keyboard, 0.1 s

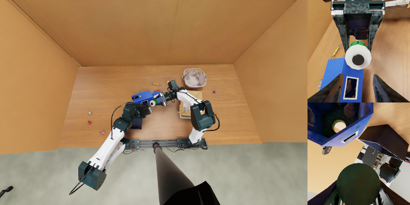R 8 757 284, -92 32 -24, 37 45 -81, 43. L -45 718 236, 61 53 59, 36 48 -80, 39. Camera 896, 0 94 35, 100 0 0

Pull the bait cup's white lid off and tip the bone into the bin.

R> x43 L> d4 f2 w3
